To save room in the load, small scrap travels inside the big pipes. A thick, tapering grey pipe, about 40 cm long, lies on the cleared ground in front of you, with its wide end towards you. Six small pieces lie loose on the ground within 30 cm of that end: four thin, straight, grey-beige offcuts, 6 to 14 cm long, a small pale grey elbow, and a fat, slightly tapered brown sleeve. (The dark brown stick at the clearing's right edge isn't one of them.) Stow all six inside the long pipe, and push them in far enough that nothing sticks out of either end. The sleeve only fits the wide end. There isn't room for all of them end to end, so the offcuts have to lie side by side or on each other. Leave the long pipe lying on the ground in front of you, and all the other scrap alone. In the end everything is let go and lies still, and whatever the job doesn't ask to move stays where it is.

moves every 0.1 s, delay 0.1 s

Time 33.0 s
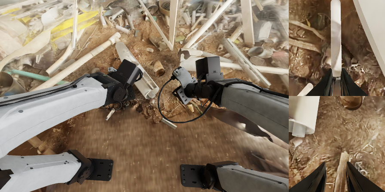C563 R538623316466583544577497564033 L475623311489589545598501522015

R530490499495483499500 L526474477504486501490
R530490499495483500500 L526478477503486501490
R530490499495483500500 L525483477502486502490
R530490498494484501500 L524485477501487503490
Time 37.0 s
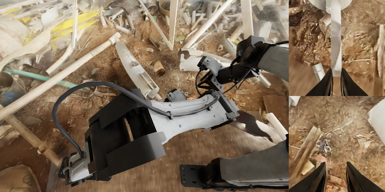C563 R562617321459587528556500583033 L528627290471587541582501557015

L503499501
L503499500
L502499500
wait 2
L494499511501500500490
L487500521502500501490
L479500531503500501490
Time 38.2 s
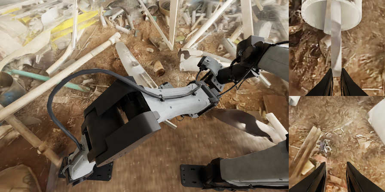C563 R562617321459587528556500583033 L520630301466585541580504559015

L487487526506503498490
L489488521505503498490
L490488520505503498490
L492488517504503498490
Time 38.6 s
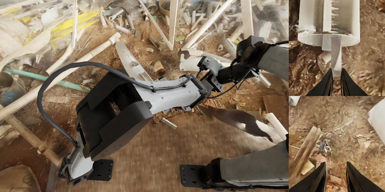C563 R562617321459587528556500583033 L516630308466583543581503558015

L494488515504502498490
L494488513504502498490
L494488511504502498490
L494488511504502498490
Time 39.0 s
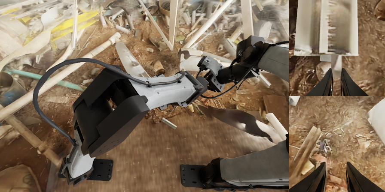C563 R562617321459587528556500583033 L514630311465582545582503558015

L494488511504501498490
L494487511504501498490
L496488508504501498490
L497488506503501498490
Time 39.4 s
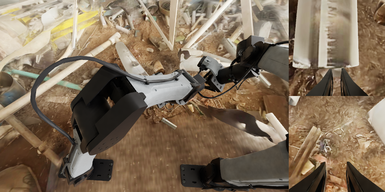C563 R562617321459587528556500583033 L512630314465582546582503557015

L498488504503501497490
L499488503503501497490
L499488503503501497490
L499488503503501497490
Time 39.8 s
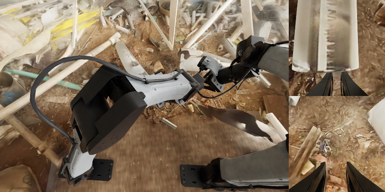C563 R562617321459587528556500583033 L512630314465582546582503557015

L499489503503500497490
L500493503
L499498502
L499502500
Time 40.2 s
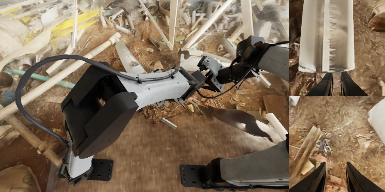C563 R562617321459587528556500583033 L512627315468581548582499557015

L499502499
hold
hold
hold
R500500500500500500507 L500501500500500501514
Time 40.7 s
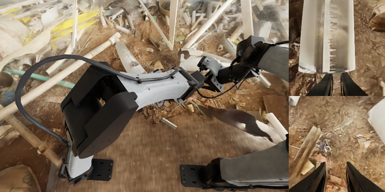C563 R562617321459587528556500583033 L512627315468581548582499557015

R500500500500500500507 L500501500500500501510
R500500500500500500505 L500501500500500500507
L501502499
L501502499
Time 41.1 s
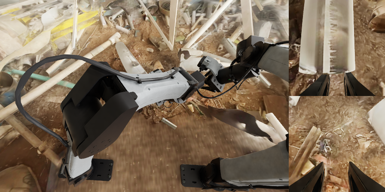C563 R562617321459587528556500583039 L511627315467581549582499557025

L501502499
L501502499
L508501489
L515501480
L511492472499506500500
L507484466498513501500
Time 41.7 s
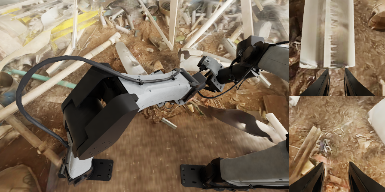C563 R562617321459587528556500583039 L513627313468581549583499556025

L486485470499518501500
L472487478499520499500
L476492488500517498500
L479498494500519497500
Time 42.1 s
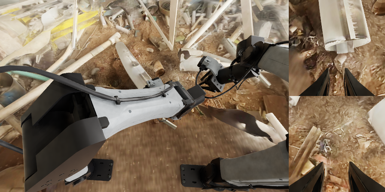C563 R562617321459587528556500583039 L506623302473581553591503542025

L480503494500521497500
L482504493499519497500
R495502491 L482501494500520497500
R489504482 L484501495501522495500
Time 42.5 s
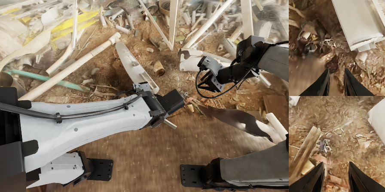C563 R562617321459587528556500583039 L495624298481581555596504526025

R489505480 L485503494500520497500
R484502471 L485501494500520497500
R480500469 L488500496500521496500
R478501465 L485502493500521497500
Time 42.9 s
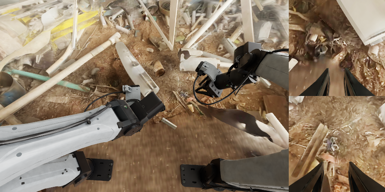C563 R559619315459587527557501582039 L486625295492582557599503510025

R477502464 L484501493500521497500
R478503464 L486501493500522497500
R478504461 L484502492500523497500
R485503473 L494501495500519498500
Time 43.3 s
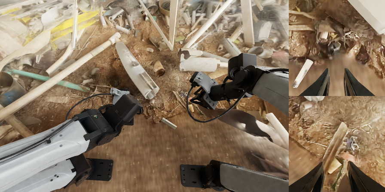C563 R552619303459587527556501583039 L475626292501582557600502495025

R485504473 L495501494500520498500
R483507471 L493502493500521498500
R478509461 L483503490500522498500
R484506471 L492501493500519498500
